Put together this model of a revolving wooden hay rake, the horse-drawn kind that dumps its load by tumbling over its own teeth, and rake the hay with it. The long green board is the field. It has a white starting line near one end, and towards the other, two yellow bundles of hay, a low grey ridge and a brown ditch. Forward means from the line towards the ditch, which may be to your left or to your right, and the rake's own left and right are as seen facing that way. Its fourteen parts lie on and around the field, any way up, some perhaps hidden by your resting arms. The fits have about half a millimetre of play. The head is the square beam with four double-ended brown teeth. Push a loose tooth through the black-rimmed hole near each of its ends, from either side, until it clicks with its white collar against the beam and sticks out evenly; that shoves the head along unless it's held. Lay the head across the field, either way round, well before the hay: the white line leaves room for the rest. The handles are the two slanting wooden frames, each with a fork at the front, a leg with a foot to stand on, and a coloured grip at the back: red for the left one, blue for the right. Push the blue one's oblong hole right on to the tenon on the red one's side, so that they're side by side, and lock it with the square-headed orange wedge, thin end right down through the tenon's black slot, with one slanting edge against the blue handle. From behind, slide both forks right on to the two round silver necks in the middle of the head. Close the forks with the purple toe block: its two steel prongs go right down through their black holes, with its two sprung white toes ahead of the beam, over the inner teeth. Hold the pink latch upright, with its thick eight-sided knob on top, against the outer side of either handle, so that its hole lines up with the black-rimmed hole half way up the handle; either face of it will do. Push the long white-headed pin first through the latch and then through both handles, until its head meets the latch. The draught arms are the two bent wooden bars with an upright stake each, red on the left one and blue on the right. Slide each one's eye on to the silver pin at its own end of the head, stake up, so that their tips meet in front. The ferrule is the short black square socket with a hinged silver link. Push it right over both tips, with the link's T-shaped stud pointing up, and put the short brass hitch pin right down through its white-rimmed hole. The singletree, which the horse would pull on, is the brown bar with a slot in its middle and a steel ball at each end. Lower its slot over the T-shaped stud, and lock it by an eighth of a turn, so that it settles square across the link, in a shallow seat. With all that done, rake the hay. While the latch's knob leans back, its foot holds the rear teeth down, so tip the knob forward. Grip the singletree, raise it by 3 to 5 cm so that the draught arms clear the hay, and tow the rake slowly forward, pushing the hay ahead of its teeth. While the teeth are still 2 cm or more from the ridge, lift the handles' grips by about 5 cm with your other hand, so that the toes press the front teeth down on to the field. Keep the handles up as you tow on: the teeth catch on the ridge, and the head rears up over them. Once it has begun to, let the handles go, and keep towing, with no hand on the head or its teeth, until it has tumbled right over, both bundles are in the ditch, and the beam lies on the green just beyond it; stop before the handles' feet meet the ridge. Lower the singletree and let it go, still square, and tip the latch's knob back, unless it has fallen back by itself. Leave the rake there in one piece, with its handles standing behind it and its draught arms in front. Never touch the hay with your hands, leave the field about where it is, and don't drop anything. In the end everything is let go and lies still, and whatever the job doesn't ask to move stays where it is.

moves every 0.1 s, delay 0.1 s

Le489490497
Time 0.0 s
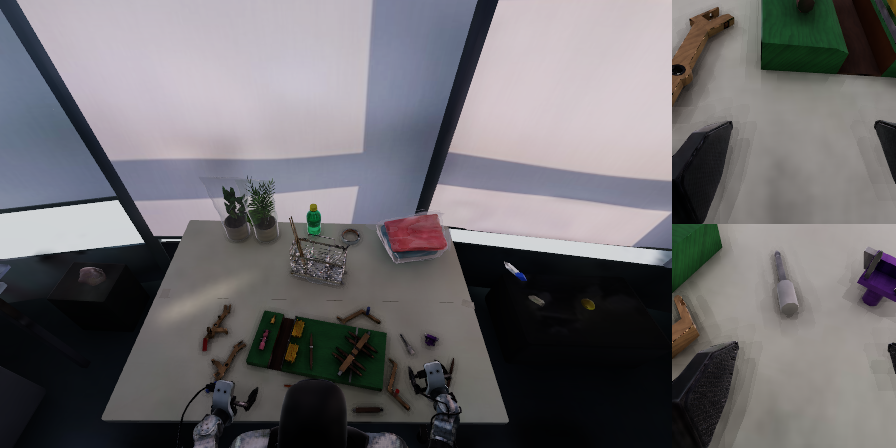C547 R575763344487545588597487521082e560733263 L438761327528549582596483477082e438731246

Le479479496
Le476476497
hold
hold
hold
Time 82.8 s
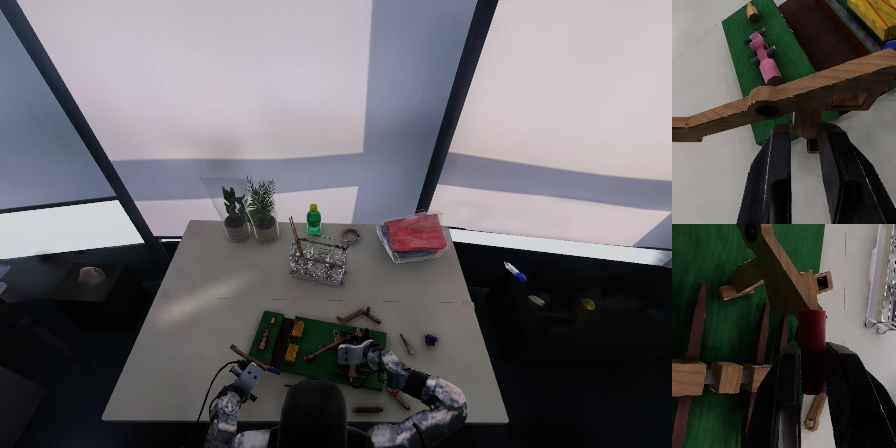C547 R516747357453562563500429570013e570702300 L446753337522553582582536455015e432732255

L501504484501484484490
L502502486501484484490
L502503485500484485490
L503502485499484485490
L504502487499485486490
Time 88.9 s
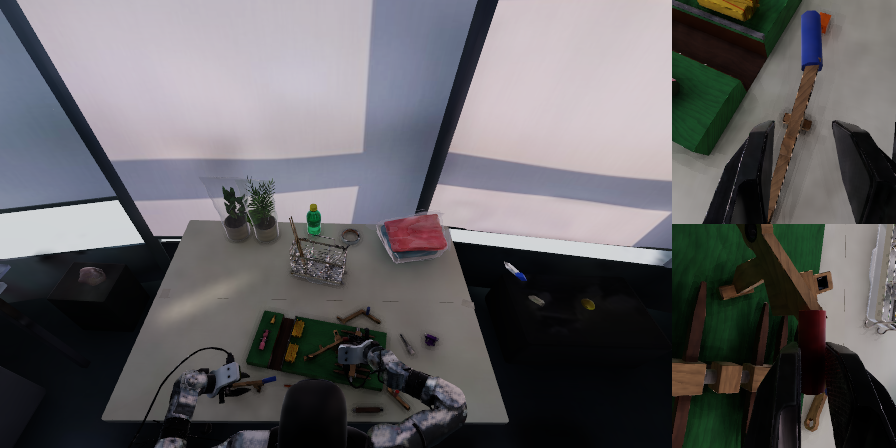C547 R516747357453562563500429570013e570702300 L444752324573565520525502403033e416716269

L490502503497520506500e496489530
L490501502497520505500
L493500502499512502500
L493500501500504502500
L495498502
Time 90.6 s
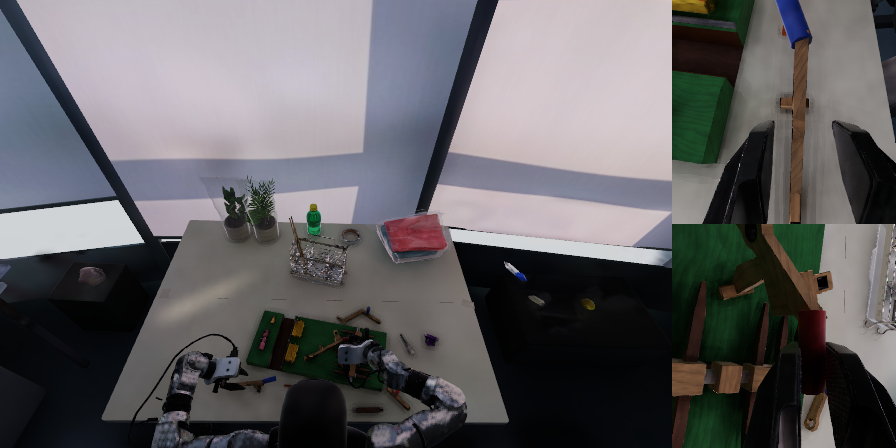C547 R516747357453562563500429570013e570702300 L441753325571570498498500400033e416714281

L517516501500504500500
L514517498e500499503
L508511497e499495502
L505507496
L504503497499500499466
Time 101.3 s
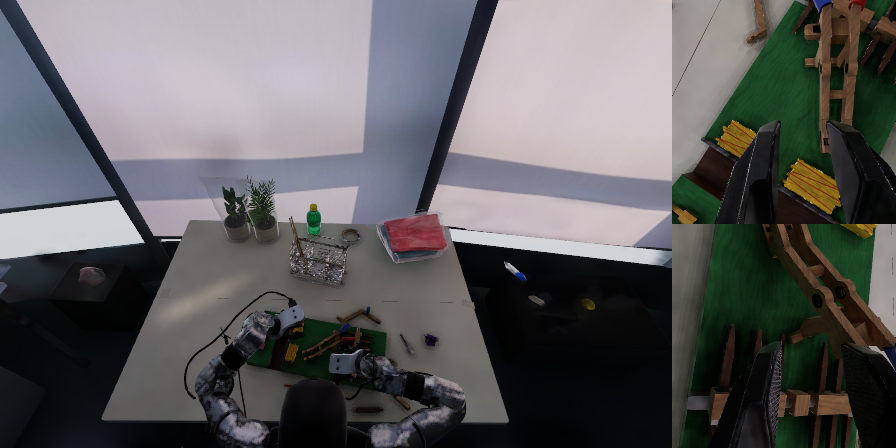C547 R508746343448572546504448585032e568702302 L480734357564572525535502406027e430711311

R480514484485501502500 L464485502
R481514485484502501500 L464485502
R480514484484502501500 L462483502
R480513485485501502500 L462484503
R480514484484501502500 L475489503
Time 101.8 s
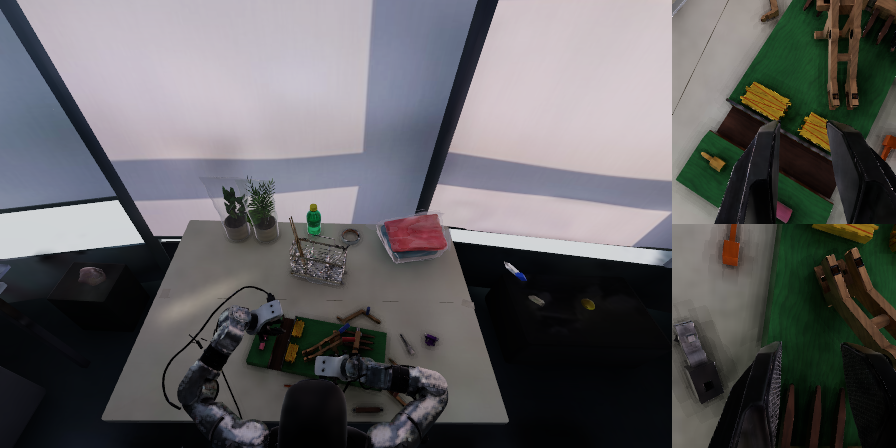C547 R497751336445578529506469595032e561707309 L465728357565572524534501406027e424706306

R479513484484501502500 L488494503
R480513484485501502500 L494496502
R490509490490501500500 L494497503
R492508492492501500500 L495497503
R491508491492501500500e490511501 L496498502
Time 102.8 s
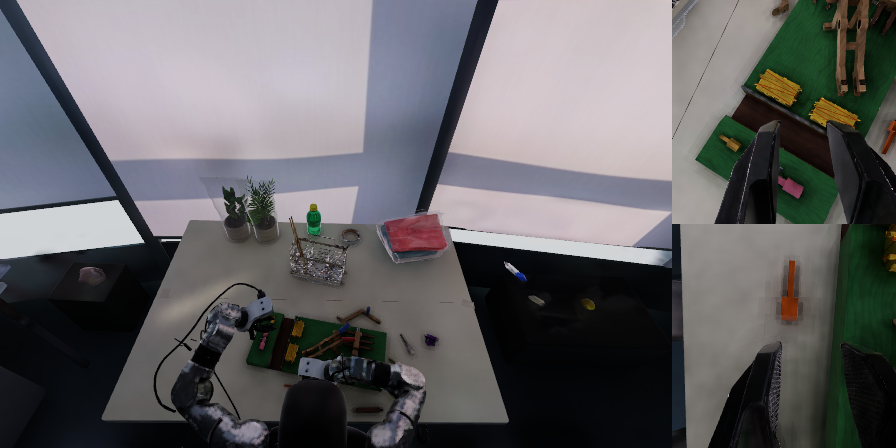C547 R485757328441580509509495599032e551716314 L461726358564572525535502406027e422702304

R494506492494500500500
R496505494495500500500
R497503495496499500500
R500502496
R500502496
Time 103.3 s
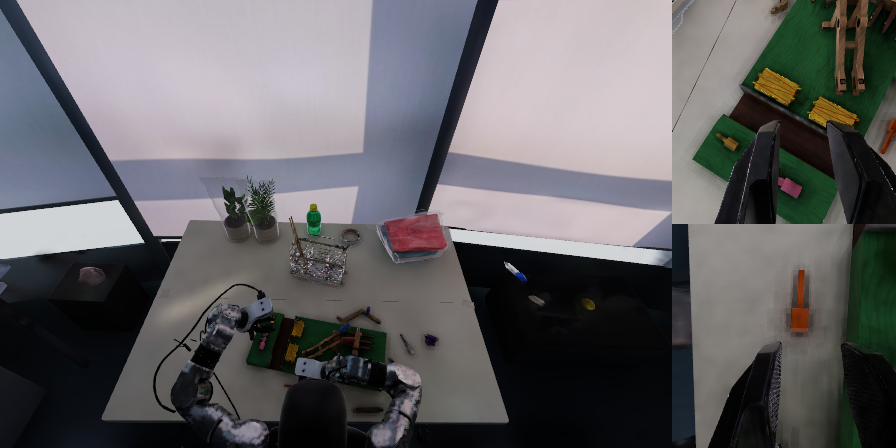C547 R483759327440580506510500600032e549717314 L461727358565572525535501406027e422702304

R499501496
R500501497
R500501497
R500501498
hold
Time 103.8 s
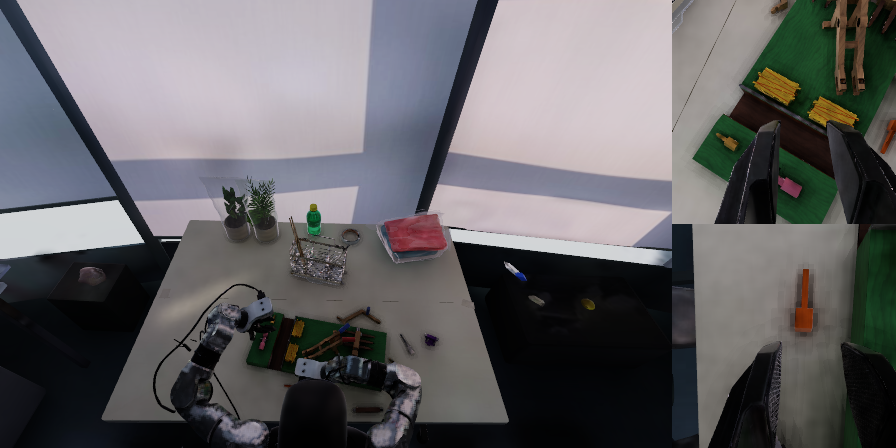C547 R483759326440580505509501600032e549717314 L461727358565572525535502406027e422702304

hold
hold
hold
R494512499500502496500 L504498490503498493500
R488525499500505492500 L507496479506496486500
R487530500500505492500 L512491471509496480500
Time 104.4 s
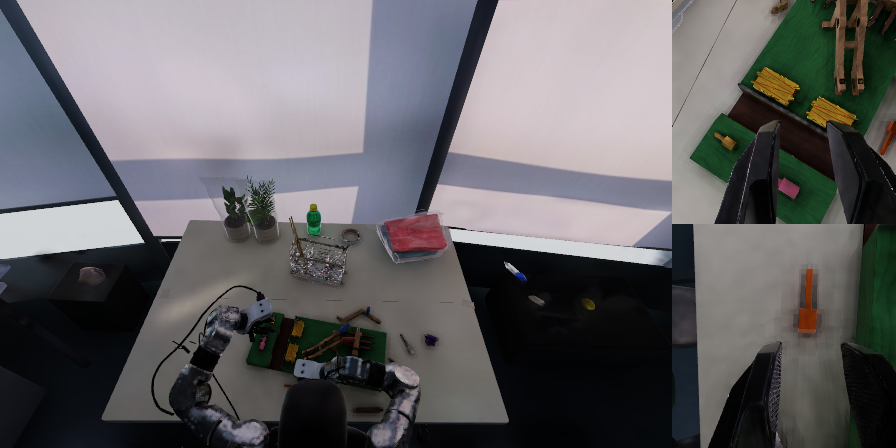C547 R481761325441581504509501600032e548718314 L460728356566570527537501407027e421703301

R493528503500504494500 L517483471512497478500
R499517504501502497500 L518480472514496477500
R499508504 L516478473515496477500
R501503502501501500467 L515476474516495478500
R501502502501501500467 L513476475516495478500
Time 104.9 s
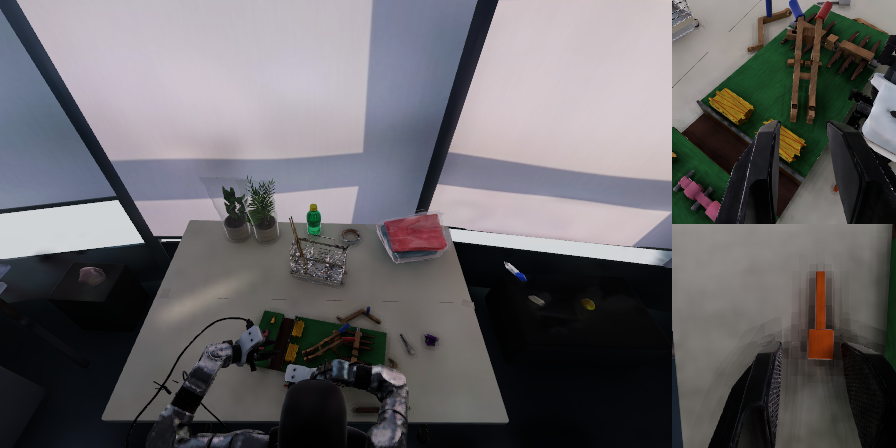C547 R477768325446584505512502599026e541722315 L465728341581544539545496411027e415709281

R501501502500501500480 L508481484512497486500
R501501501500501500487 L503487494507499494500
R501501501500501500487 L500495500
R501501501501501499487
R503487503504496500490
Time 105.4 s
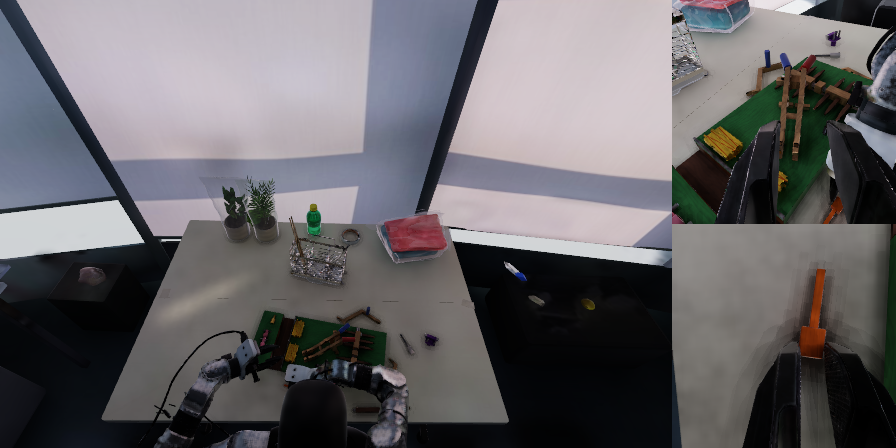C547 R477768325446584505513502599013e542722315 L468722336585525546547500412027e416715272

R505473504507491500490 L499502499
R506468507510486501490 L499502499
R506473506511483502490
R508480509513482501490
R508482512515481500490
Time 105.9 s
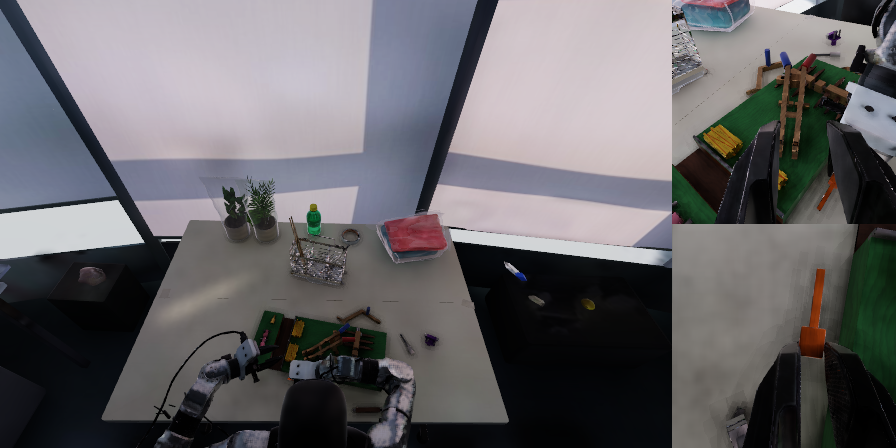C547 R482760329446584508499489599013e546714317 L467722336585526546548499412027e416715271

R508483515515481499490
R510484517515481498490
R510485518516482497490
R511486518516482496490
R511486519516483496490
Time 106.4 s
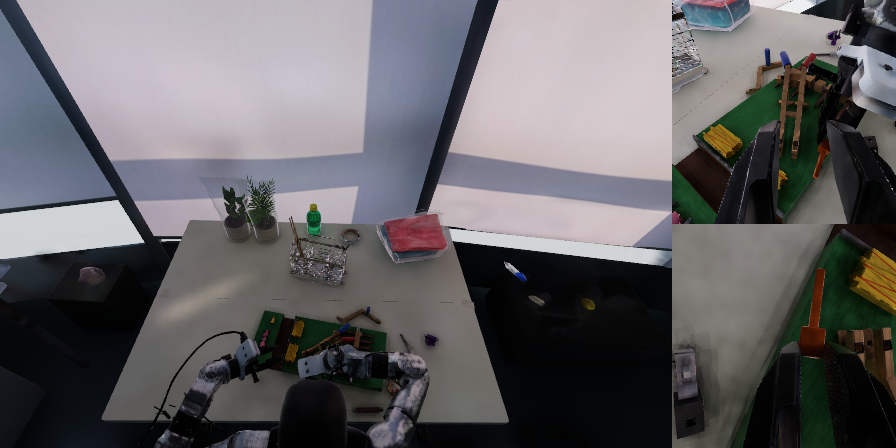C547 R487753336446583512472469591013e552704317 L467723336585526546548499412027e416715271

R512486519516483495490
R511486519516483494490
R511486518516483493490
R511486518516484493490
R512486518517485492490
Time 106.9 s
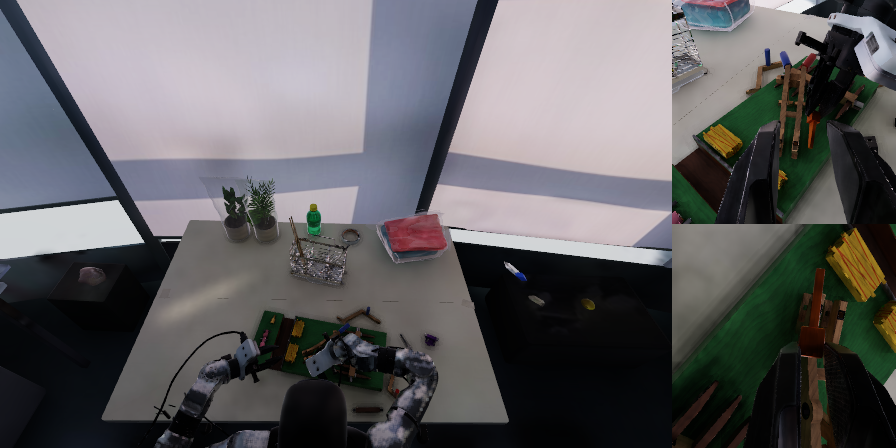C547 R492748343449584517448454572013e555697316 L467723336585526546548499412027e416715271

R511486517517485492490
R511486516517485491490
R510486516516486491490
R510486516516486490490
R510486515517487490490
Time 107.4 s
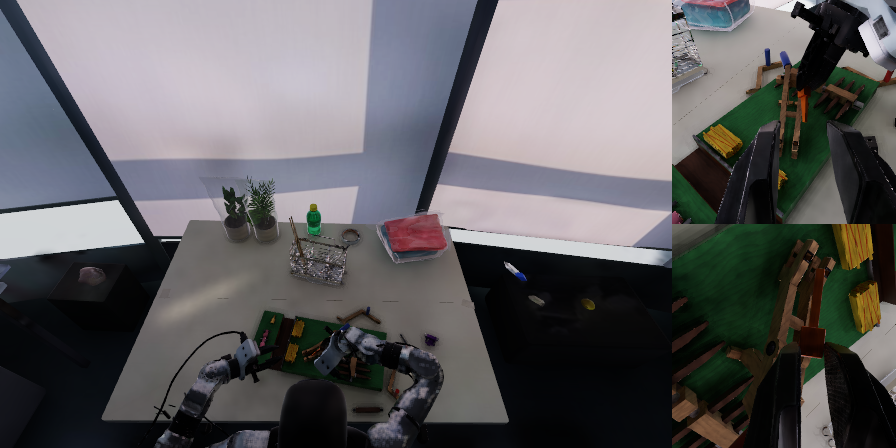C547 R497743349455585526429448547013e556692315 L467723336585526546548499412027e416715271

R510486515517487490490
R508486514517487489490
R507486513517487489490
R508486514517488488490e501496498
R508486514517489488490e502497498
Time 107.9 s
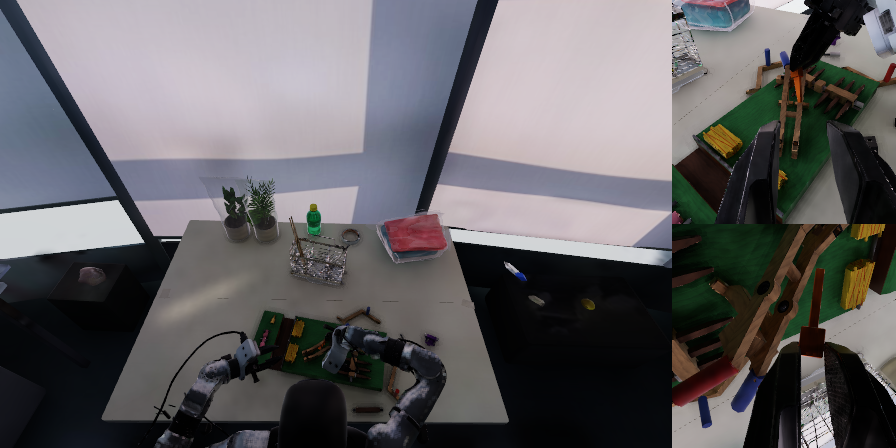C547 R501739354462585538414453519013e557688314 L467723336585526546548499412027e416715271

R505485513517488489490
R506485513518489489490
R505485513518489488490
R505486511517489488490
R504488511517489487490
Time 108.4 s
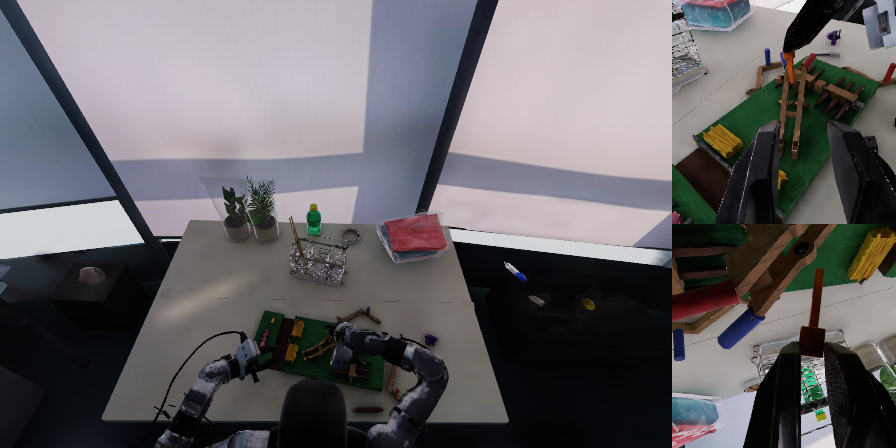C547 R503734359469580551406468494013e557686313 L467723336585526546548499412027e416715271

R505488510517489487490
R504490510517490487490
R504490509517490487490
R503495508514492490490
R503500506510494492490
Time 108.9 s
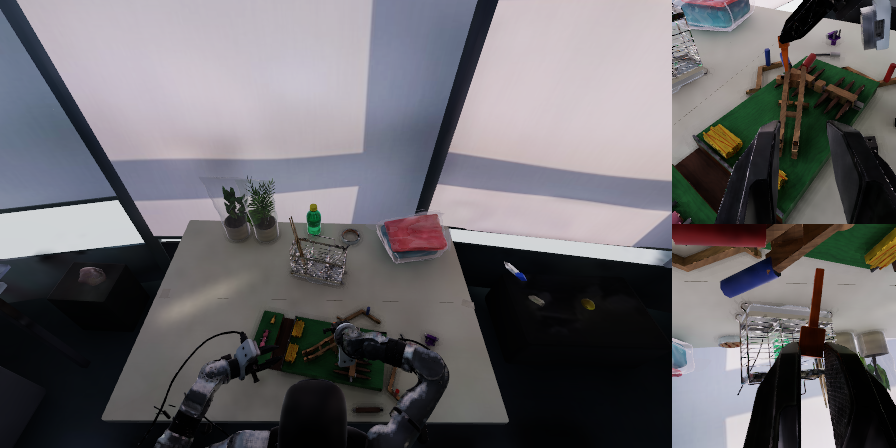C547 R505731362474573564404489473013e557685313 L467723336585526546548499412027e416715271

R502503505508496494490
R502504504506498496490
R501501504504499498490
R501498504
R500498503
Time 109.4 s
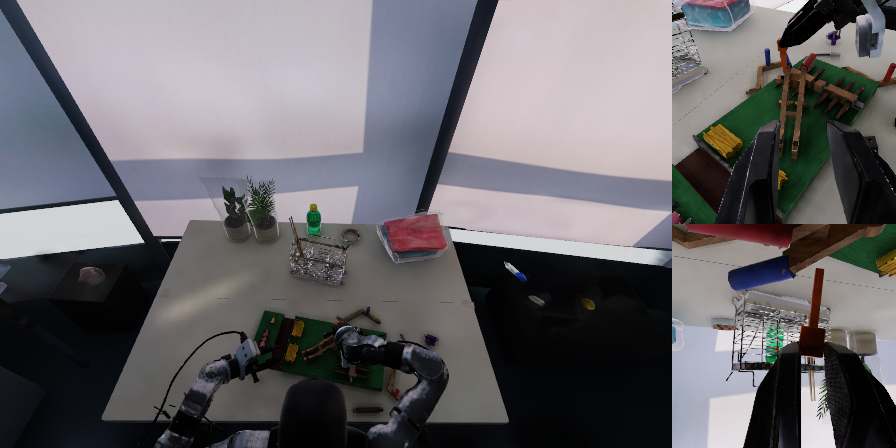C547 R506733363475569568406499467013e557686313 L467723336585526546548499412027e416715271

R500497503
R500497503
R501497503
R500498502
R500498501
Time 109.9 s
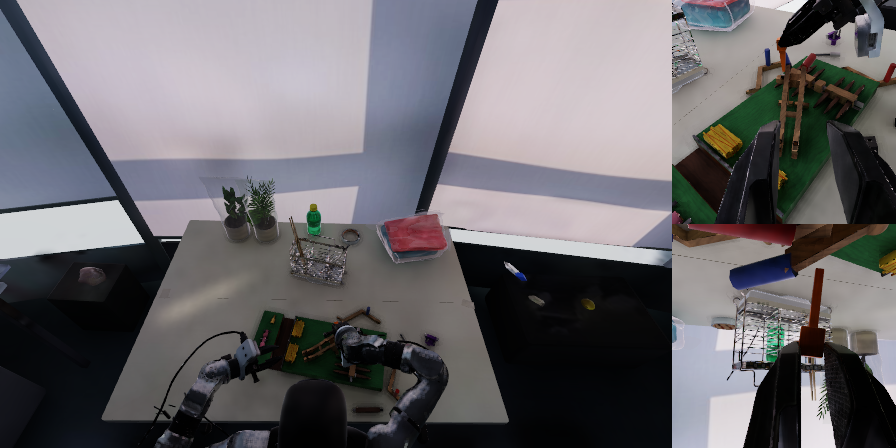C547 R506733363475569568406499467013e557686313 L467723336585526546548499412027e416715271

R500498501
hold
R499500501501500495490
R498501501502499490490
R499505500502499490490
R502510499501500493490
R503508499500500496490
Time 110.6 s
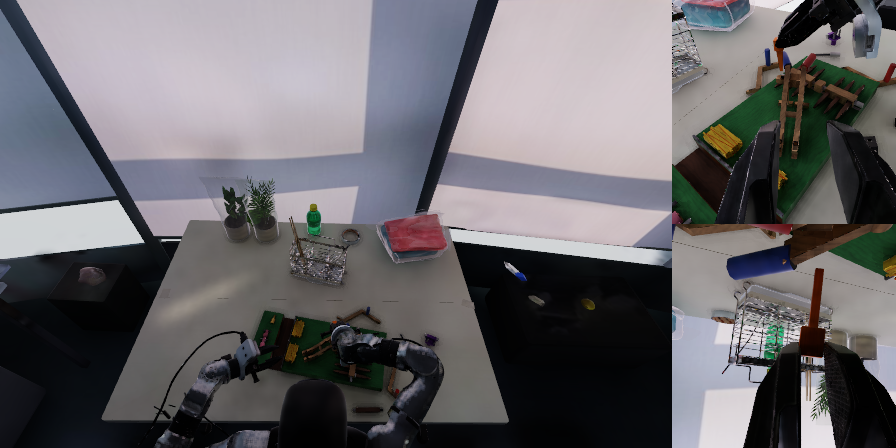C547 R505733364480568570406507466013e554685315 L467723336585526546548499412027e416715271

R502507499
R502505499
R501504499
R501504498
R502504498
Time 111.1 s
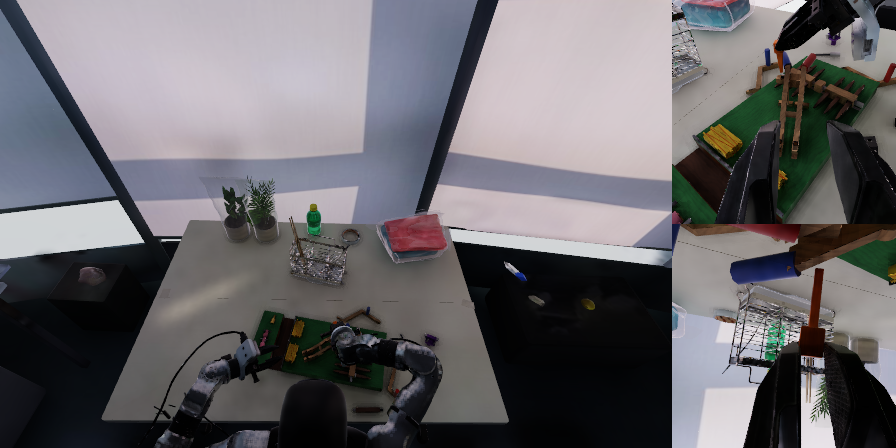C547 R505734364481568570406509466013e554685315 L467723336585526546548499412027e416715271

R502503499
R501502499
hold
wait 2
R500503500
R501505499
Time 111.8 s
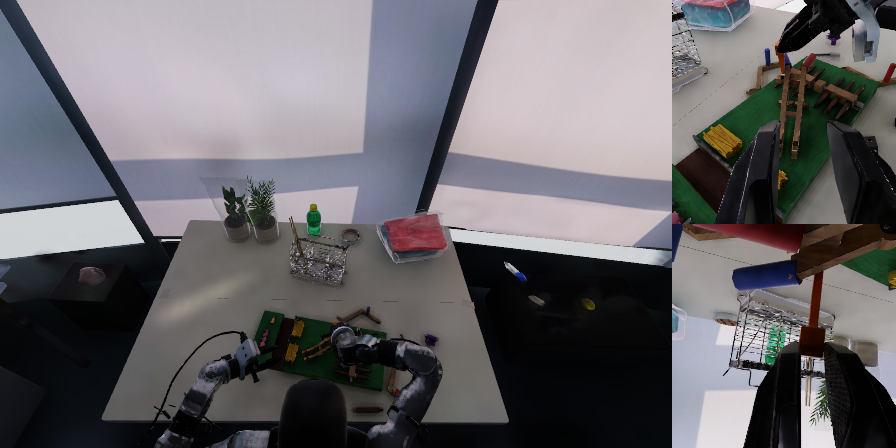C547 R505735363482569570407510466013e554686316 L467723336585526546548499412027e416715271

R500506500
R499505500
R499506500
R499505500500500500490
R499506499
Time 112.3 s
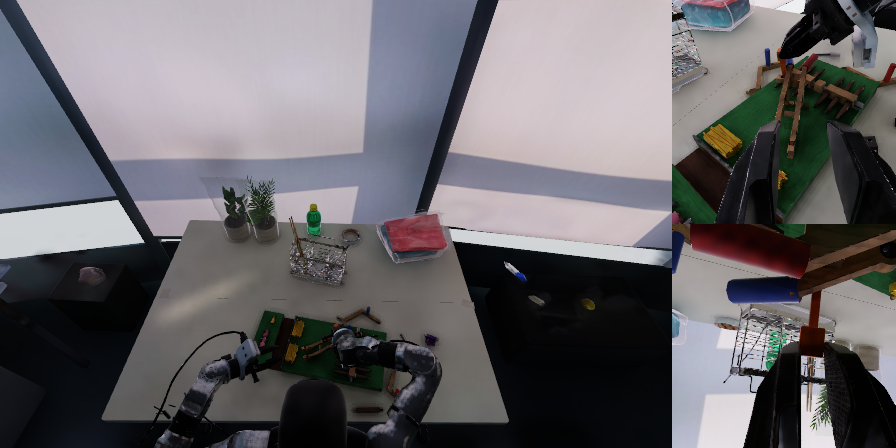C547 R506737363482570570406510466013e554687316 L467723336585526546548499412027e416715271

R499507499
R500508500
R499507500
R499506500
R499505500
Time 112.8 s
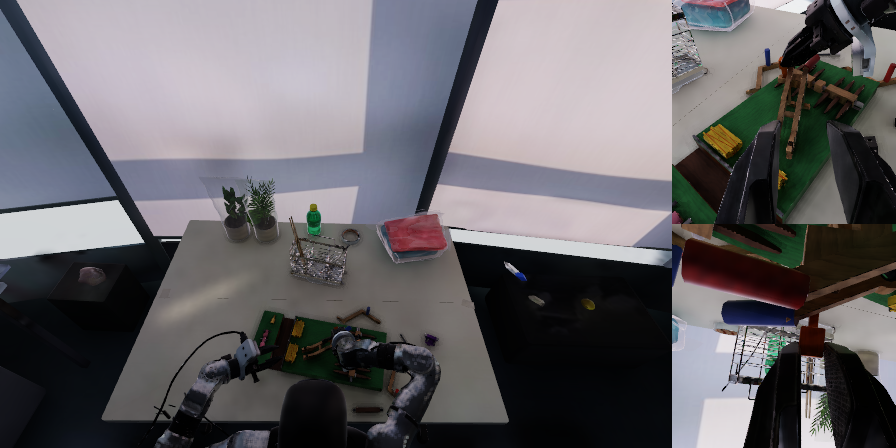C547 R506741363482570569406510466013e554689316 L467723336585526546548499412027e416715271

R499507500
R499506500
R499505499
R500500500500500500490
hold
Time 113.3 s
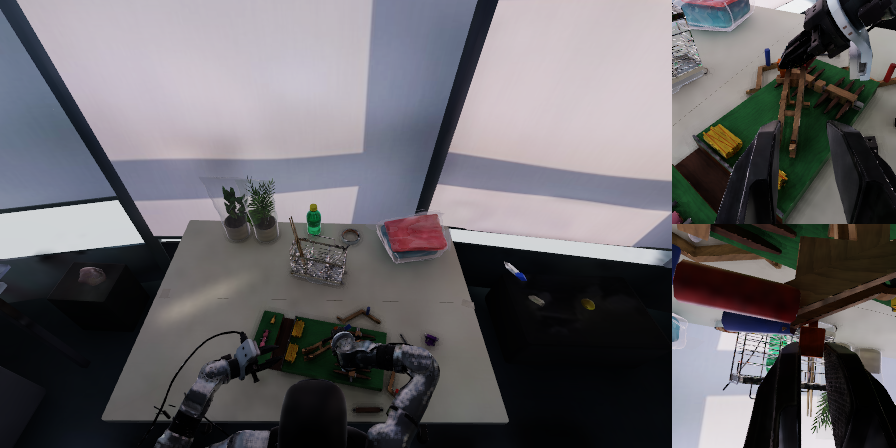C547 R506741363483568571406510467013e554690317 L467723336585526546548499412027e416715271

hold
hold
R500501500500500500514
R500501500500500500514
R500500500500500500512
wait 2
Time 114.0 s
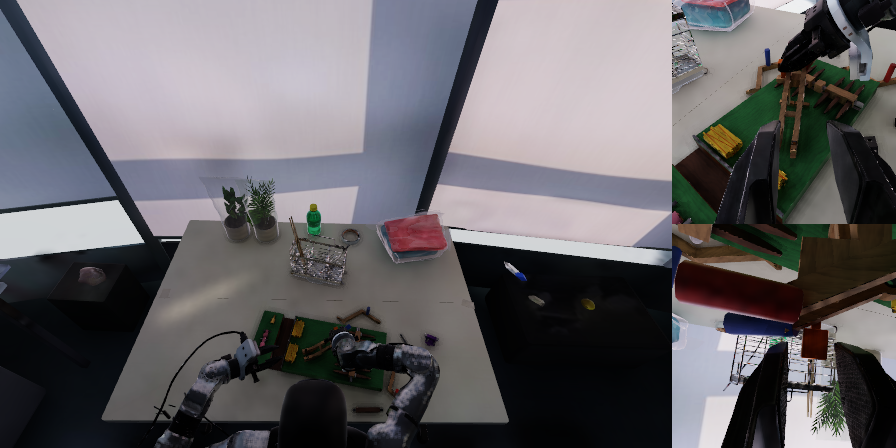C547 R506742363483569571406510467025e554690316 L467723336585526546548499412027e416715271

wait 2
R501494496
R502488492
R503478486500500500506
R503472482500499500506
R500483485495505503506
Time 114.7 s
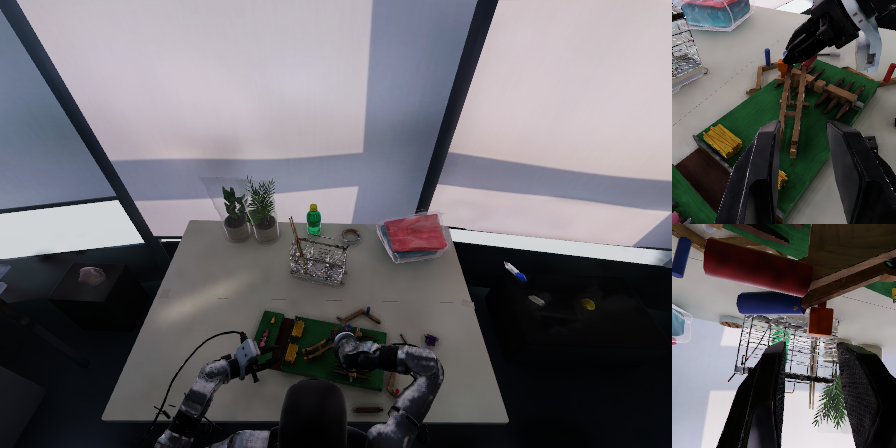C547 R507737361483568572406511467029e555688315 L467723336585526546548499412027e416715271

R496496490490511505500
R493505494487516507500
R495503498487519508500
R495503499487519508505
R496504499487519508505
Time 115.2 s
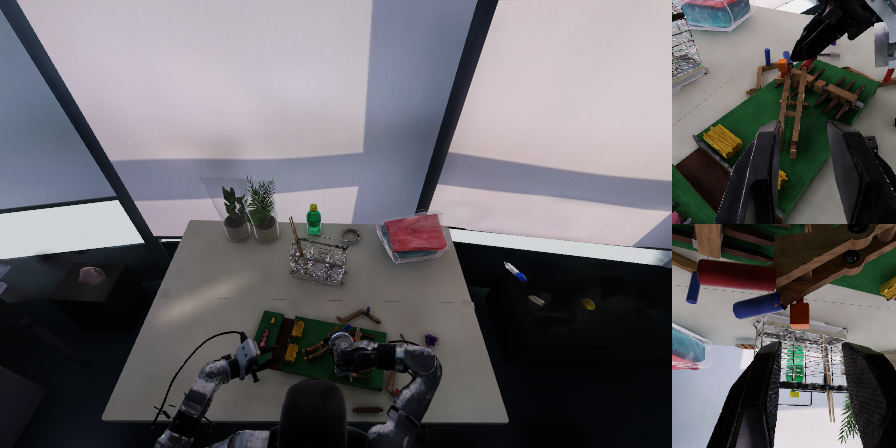C547 R505735357489577563402500483034e553686316 L467723336585526546548499412027e416715271

R496505499487519508506
R495505498487520508500
R495505498487519507500
R495504498487519507500
R496504498487519508505
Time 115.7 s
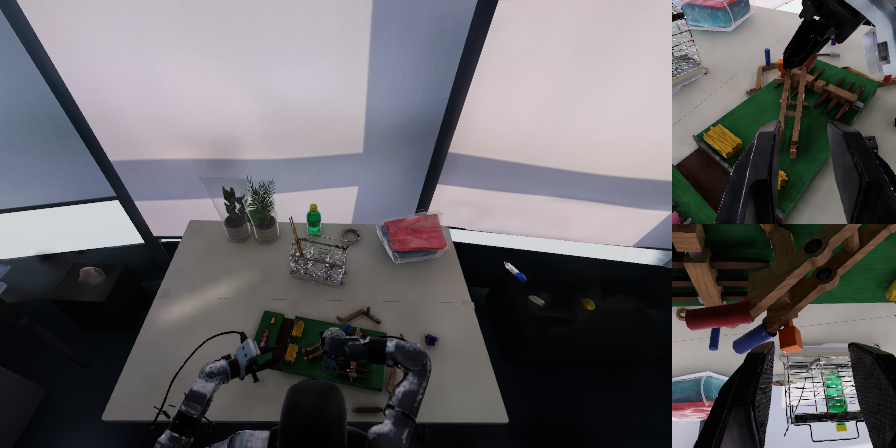C547 R503738356496586550401490510040e548688319 L467723336585526546548499412027e416715271

R495505498487520508505
R495505498487520508505
R494504498487519508500
R494503498487519508500
R494504498487519508500
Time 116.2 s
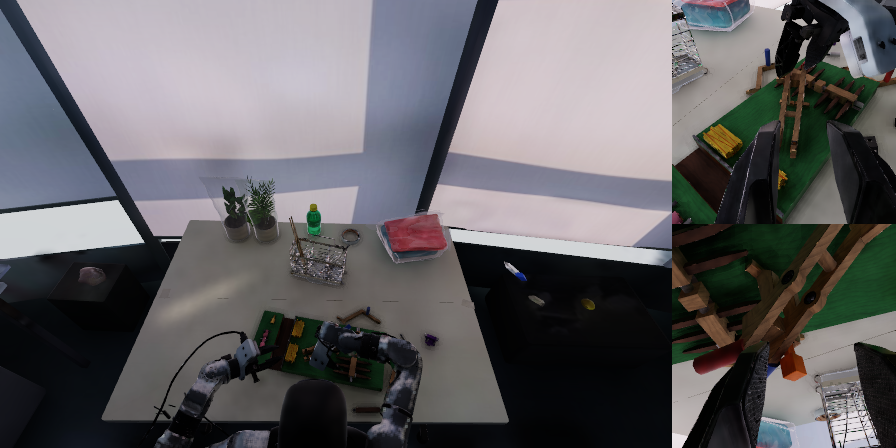C547 R501740355498594534409484539046e544691321 L467723336585526546548499412027e416715271

R494504498487519508505
R494504498487519508505e490499502
R494503498486519508505e490497502
R494503497486519507500
R493504498487518507500
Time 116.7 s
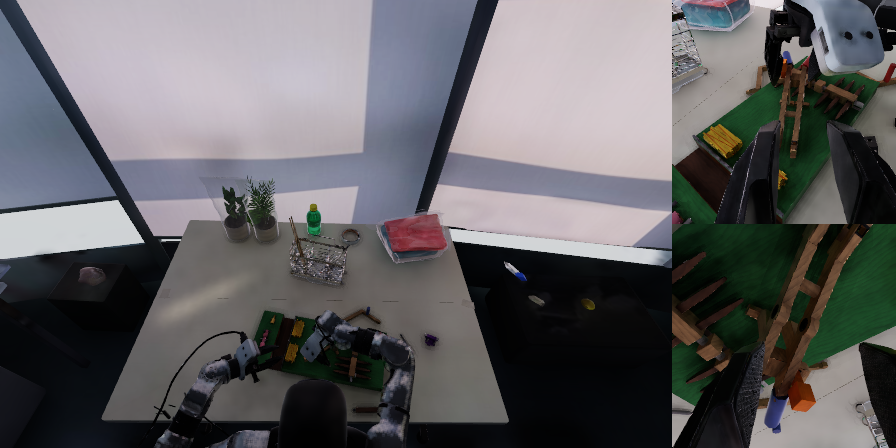C547 R498743354495599516425485565052e540692323 L467723336585526546548499412027e416715271

R493503498487518507500
R493503498487519508500
R493503498487519508500
R493503497487519508500
R493503497487518507500e492500501
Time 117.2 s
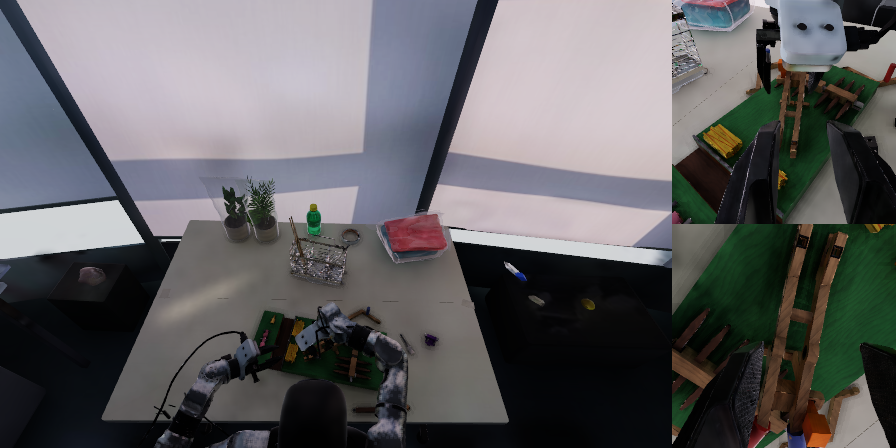C547 R495745353486599500446492584052e536695323 L467723336585526546548499412027e416715271

R493502497487518507500e492499501
R493503497486518507500
R495501499491512505500
R497499500496507503500
hold
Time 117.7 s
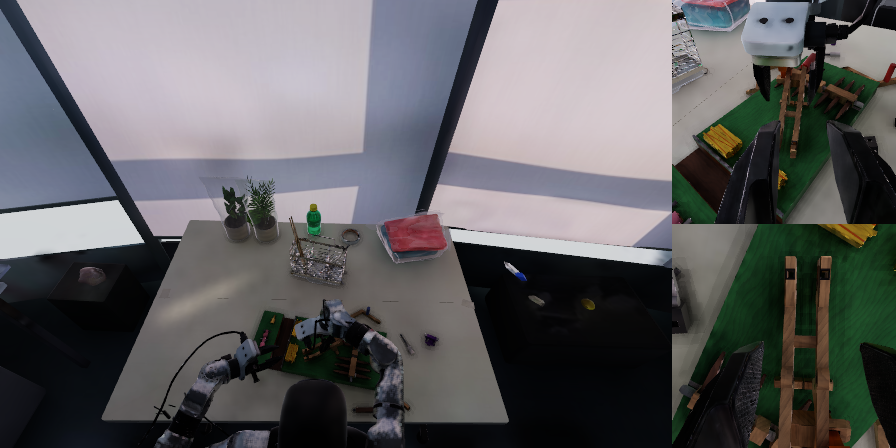C547 R493747352477597489467503595052e533696324 L467723336585526546548499412027e416715271

hold
hold
hold
R498513497501499500500
R495528495
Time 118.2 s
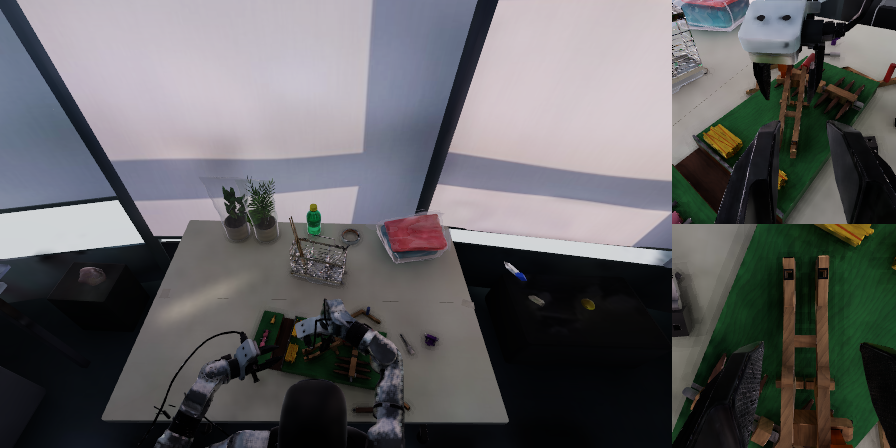C547 R493747352476596489469504595052e533697324 L467723336585526546548499412027e416715271

R494533495
R494528497502499499500
R498515501
R501507502
R501502501501499499460
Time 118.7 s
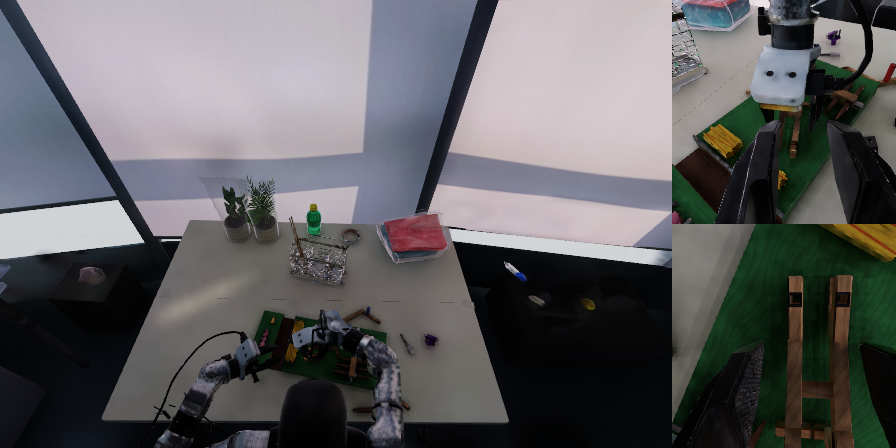C547 R490757349475596488469503595052e532702323 L467723336585526546548499412027e416715271

R501502501501499499460
R501502501501499499460
R501502500501499499469
R501502500500500499469
R501501500500500499469
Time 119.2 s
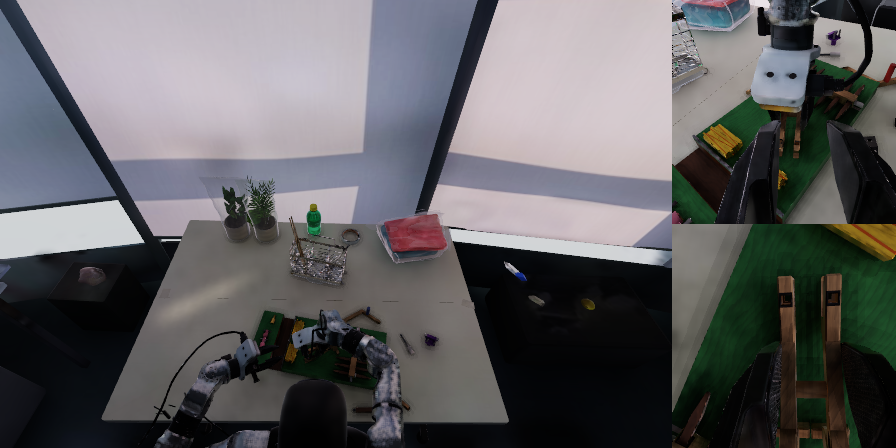C547 R490757349475596489468503595032e533702323 L467722336585526546548499412027e416715271

R506487501500502500490
R510473501500504501490
R509469500500504502490
R515476498499506503490
R526486498498509503490
R534489499499511502490
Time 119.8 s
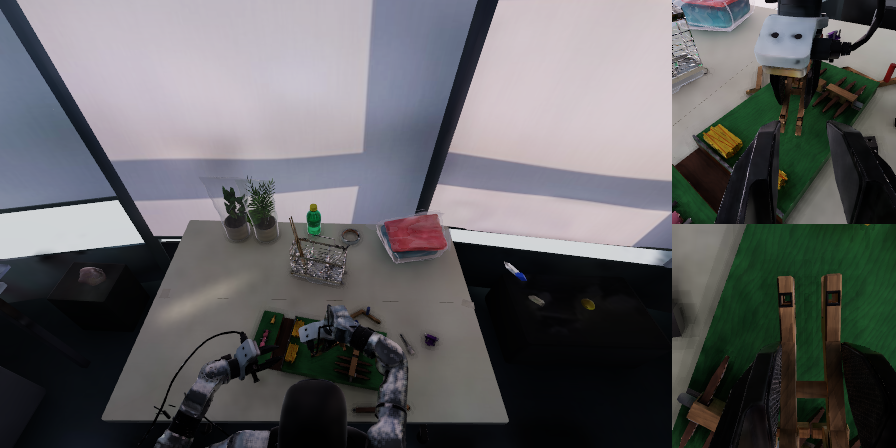C547 R497750351475597493475501597032e539698323 L467722336585526546548499412027e416715272

R534493497499511502490 L511508503500505502500
R534494496499510502490 L522516506499510504500
R534495497499509502490 L528524508498514506500
R534496496500509501490 L529531507496514507500
R534497496500509501490 L530533506496515507500
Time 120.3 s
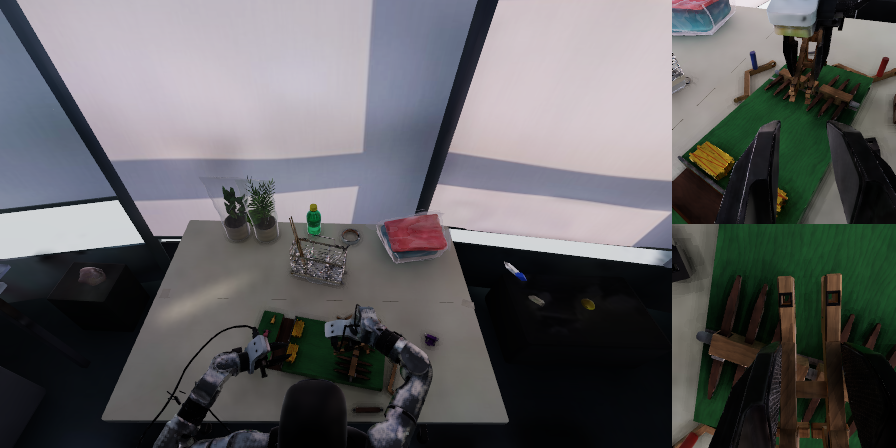C547 R515749351475597496493502600032e552696317 L475725339589528536537502407027e417717280

R534498495500509501490 L531533505496514507500
R534499495501510501490 L530533506496514508505
R534501493501511501490 L531533506497515509505
R533502493501511501490 L529531507498515508500
R519507495501509501490 L530531507498515508500
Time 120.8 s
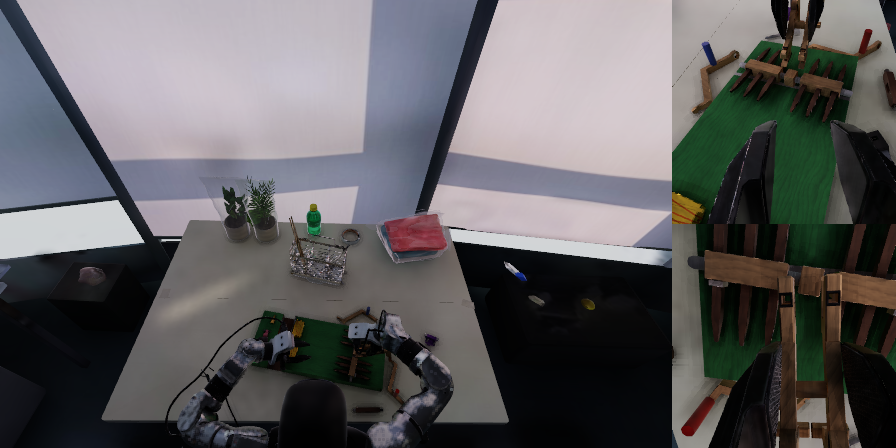C547 R533750348477597501510501599032e562695310 L489736342592536515516502401031e424722295

R506510498502506501490 L529529507499515508500
R499511498501505501490 L528526506499514508500
R498507499501504501490 L518519504499510506500
R498502500 L515515504500508505500
R497498500 L515512504501508504500
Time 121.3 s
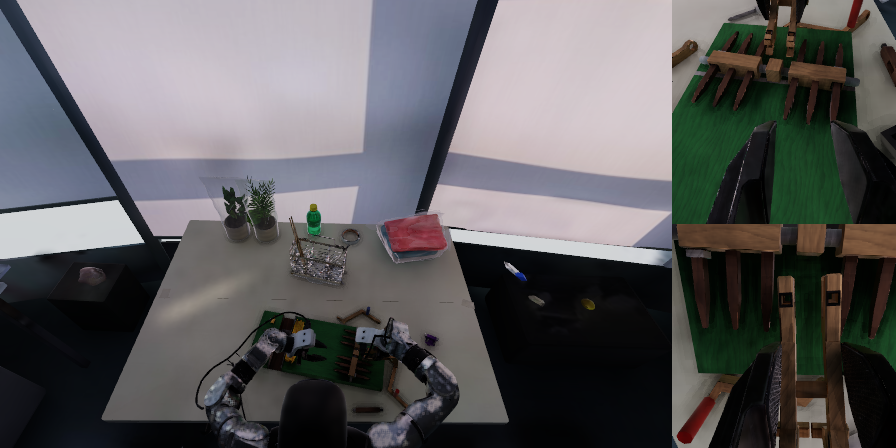C547 R537754347478597505518499598032e565696307 L499747345590544498497500400031e434725306

R497498500 L517509504501508503500
R497498499 L513508503501507503500
R498498500 L511506502501506503500
R498498499 L510504502502506502500
L510503502502506502500
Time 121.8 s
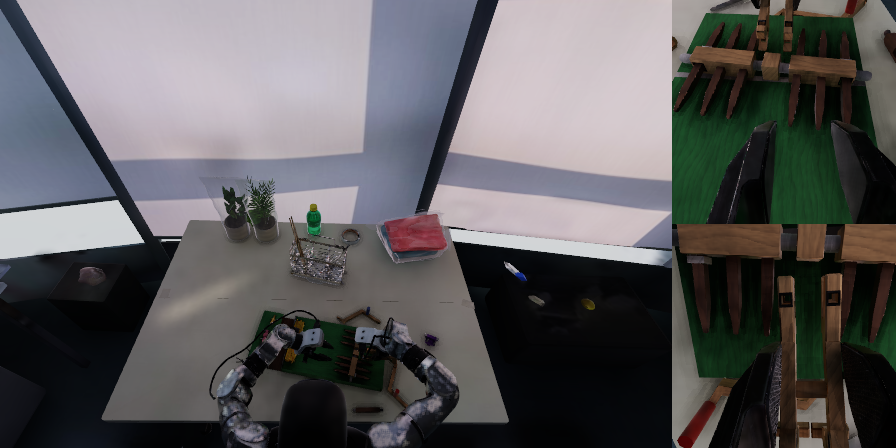C547 R537754347477597505519499598032e565696307 L504751346587548490489499401031e441726311

L510502502502505502500
L510502502501505502500
L509501502501505502500
L507499501502504501500
L505498500502503501500
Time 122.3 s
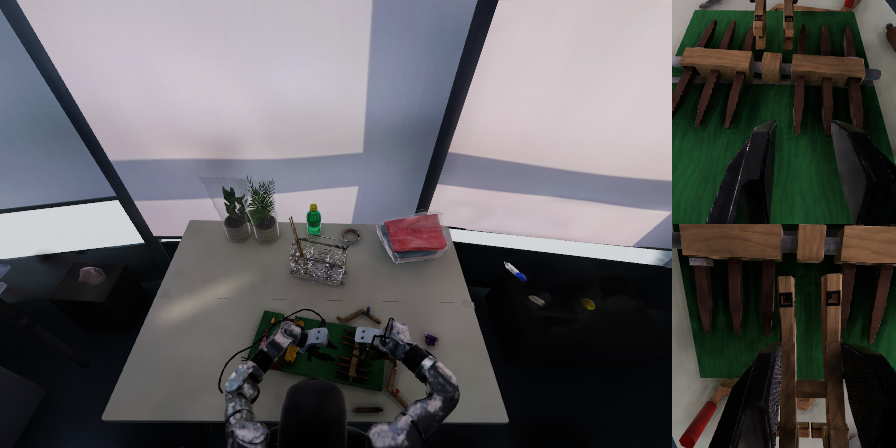C547 R536754347477597505519499598032e565696307 L507754347586549486484498401031e445725313

L504496500502502500500
L504496500
L504496500
L504496500
L504497499
L503497499
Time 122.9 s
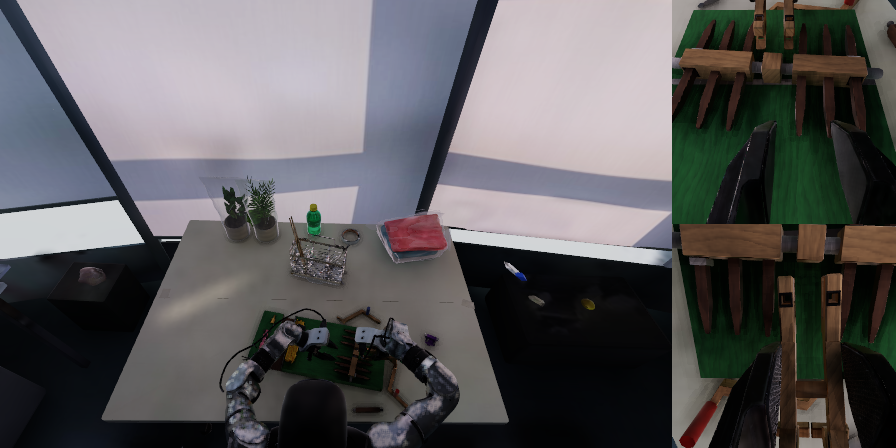C547 R536754347477597505519499598032e565696307 L507754347585550485483499401031e445725314

L502498499
hold
hold
hold
L507507500500502500500
L513513499500504500500
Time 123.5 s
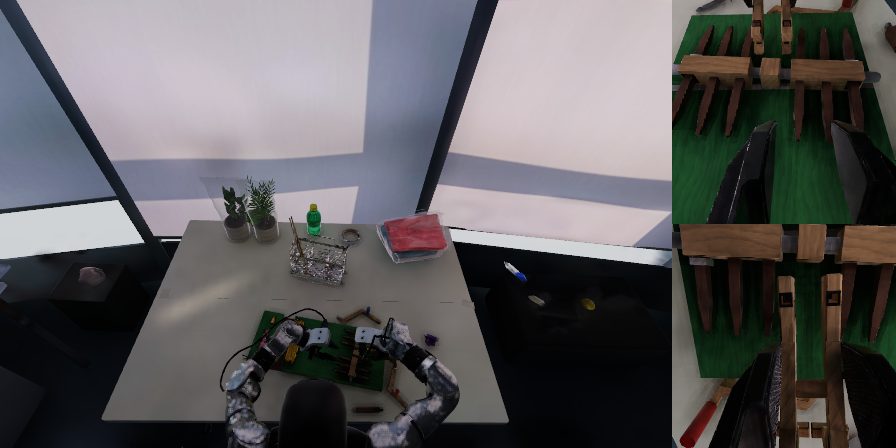C547 R537754347477597505519499598032e565696307 L508753347585550484482500402031e446725314

L514516500500505500500
L508513500500503501500
L506511500
L506508499
L508507498
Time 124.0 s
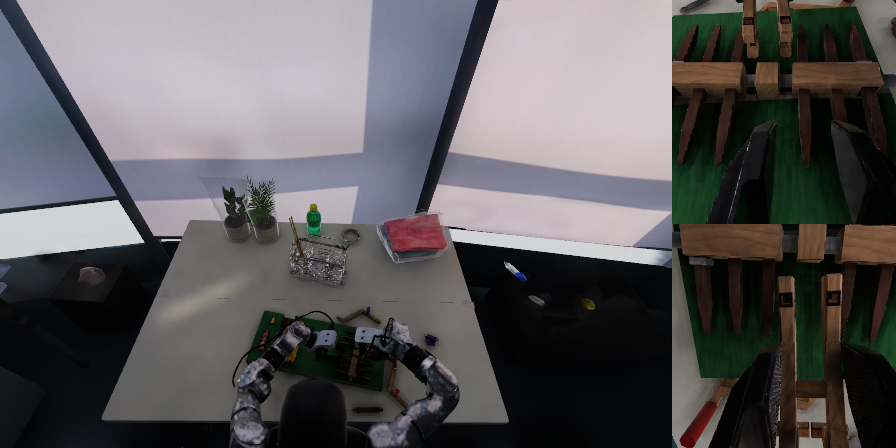C547 R536754347477597505519499598032e565696307 L513758346585550480477500403031e452726315

L507507499
L505506499
L501506499
L499506499
L499506498499500501468
